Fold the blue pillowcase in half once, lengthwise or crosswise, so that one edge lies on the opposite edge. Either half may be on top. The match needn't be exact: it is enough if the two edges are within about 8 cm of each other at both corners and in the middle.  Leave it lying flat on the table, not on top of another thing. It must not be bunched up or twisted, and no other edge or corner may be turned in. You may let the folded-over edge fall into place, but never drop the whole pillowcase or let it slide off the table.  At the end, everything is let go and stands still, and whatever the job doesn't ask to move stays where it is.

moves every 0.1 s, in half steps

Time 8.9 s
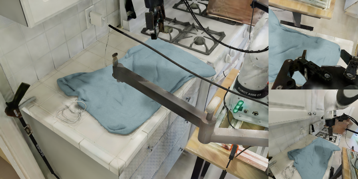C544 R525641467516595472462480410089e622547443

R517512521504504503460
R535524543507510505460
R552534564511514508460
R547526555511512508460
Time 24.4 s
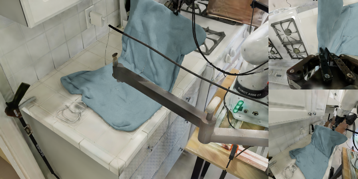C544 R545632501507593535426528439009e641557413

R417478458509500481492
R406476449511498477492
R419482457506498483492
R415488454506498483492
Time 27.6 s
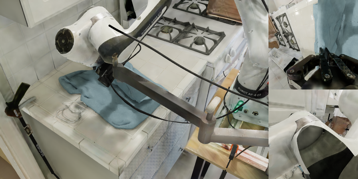C544 R484663454534571561442567454009e562571456

R450580451491504493492
R446586448491504493492
R456572456491504493492
R458580454491504493492
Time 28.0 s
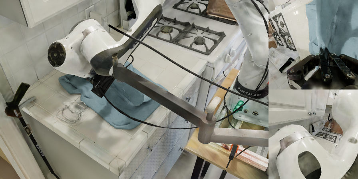C544 R478671449534571562442568454009e554579453

R458594454491504493492
R456612454491504491492
R469602463493506491492
R469608463491506491492
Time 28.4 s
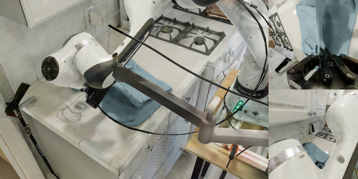C544 R473680445535570562443568454009e548587449

R471600464491506493492
R469590463491504493492
R472576466491504495492
R476570467491504495492
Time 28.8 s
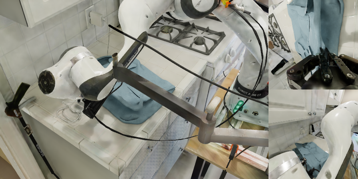C544 R470688443536570562443569455009e544595446

R480566469491504495492
R480566469489502494492
R482566469488502496492
R484564472488502496492
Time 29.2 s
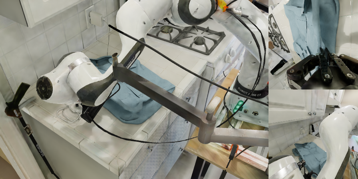C544 R468692441536569563443570456009e542599444

R484562472486502496492
R485562474486502496492
R485562474486502496492
R485558474486502496492
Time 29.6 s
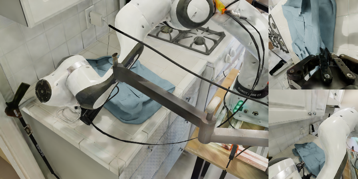C544 R467694441536569562443569456009e542601443

R487554474488500496492
R489550476488500496492
R491546477488500496492
R491544479486500496492
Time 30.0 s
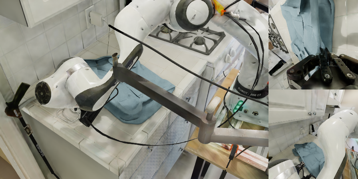C544 R467696440536569562443569457009e541603442

R491542479486500496492
R493542479486500496492
R493542479486500496492
R493542479486500496492
R493542479486500496540
R493542479486500496540
R494538481489500494539
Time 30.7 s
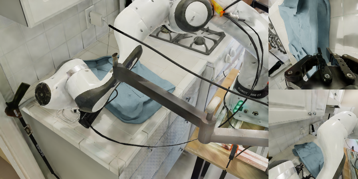C544 R466699439536571561443568455024e541604442

R500524486491502495530
R502508488495502495522
R501496490494502497513
R501492492
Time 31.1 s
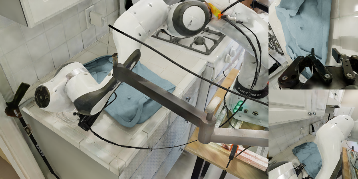C544 R465702438537571560443568454051e540607442

R503490492
R505492493
R507492493
R507492493
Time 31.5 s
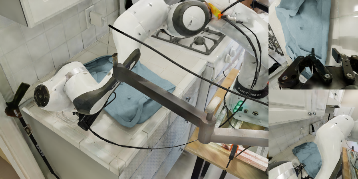C544 R465702438537572559443568453051e540607442

R507492495
R507492495
R507492495
R504492497
R504492497
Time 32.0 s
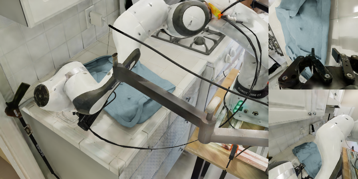C544 R465702438537572558443568453051e540607442

R507448495
R509404493
R518362486
R529334480
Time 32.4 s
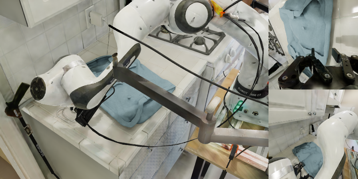C544 R465693436538573557443567452051e541603441

R530368484
R529414494
R527460506505498495500
R527488512507498495500
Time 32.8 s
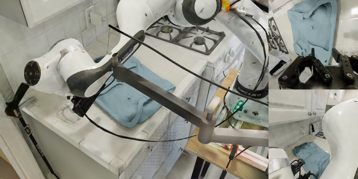C544 R465680433537574556442566451051e544596440

R524496513505498495500
R522494513505500495500
R518490515504500497500
R518490515504500497500
R518490515
R518490515
R516490514
R516490514
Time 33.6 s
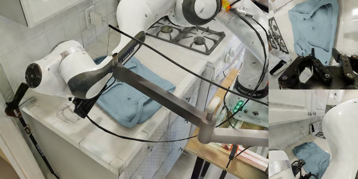C544 R466681433537573557443567451051e544596440

R516488514
R514488514
R515488512
R515488512
R515488512
R515488512
R515488512
R513488512
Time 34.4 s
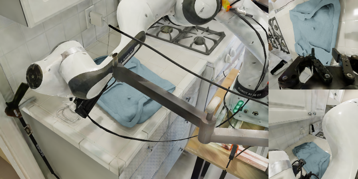C544 R467680434538572558444568452051e544596440

R509490509
R505492505
R504496501
hold
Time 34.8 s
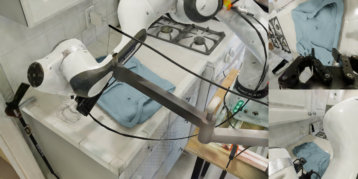C544 R468679435538572559444568453051e545594441

hold
hold
hold
hold
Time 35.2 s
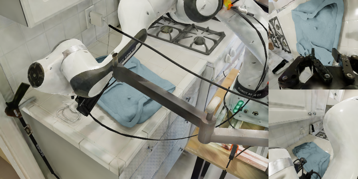C544 R469679435538572559444568453051e545594441

hold
hold
hold
hold
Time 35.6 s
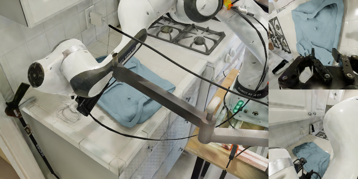C544 R469679435538572558444568453051e545594441

hold
hold
hold
hold
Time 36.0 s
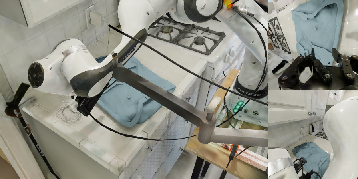C544 R469679435538572558444568453051e545594441

done
